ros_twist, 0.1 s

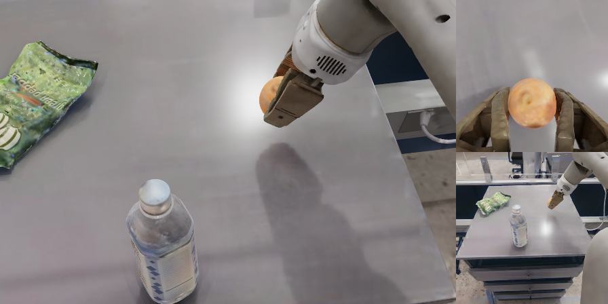R 664 -130 69, 16 40 -90, 94 -34 1, 49. Camera 151 20 681, 58 -9 -81, -16 -99 0

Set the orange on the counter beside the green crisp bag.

twist: {linear: {x: 0.000, y: 0.018, z: 0.002}, angular: {x: 0.00, y: 0.00, z: 0.00}}
gripper: {position: 0.007}
